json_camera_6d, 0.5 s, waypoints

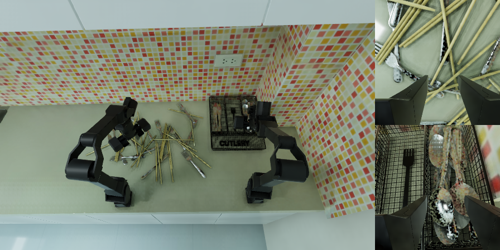R 315 -15 991, 5 -12 99, 100 7 -4, 45. L -255 78 934, -2 51 86, 75 -56 35, 36. Camera 896, -3 -53 -84
{"right": {"position": [0.315, -0.015, 0.991], "rotation": [0.067, -0.990, -0.125, 0.996, 0.072, -0.043], "gripper": 0.045}, "left": {"position": [-0.255, 0.078, 0.934], "rotation": [-0.663, -0.654, 0.364, 0.749, -0.563, 0.351], "gripper": 0.036}}

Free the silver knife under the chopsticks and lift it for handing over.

{"right": {"position": [0.304, 0.003, 0.942], "rotation": [0.065, -0.990, -0.127, 0.997, 0.071, -0.042], "gripper": 0.046}, "left": {"position": [-0.254, 0.078, 0.934], "rotation": [-0.662, -0.655, 0.364, 0.749, -0.565, 0.346], "gripper": 0.036}}
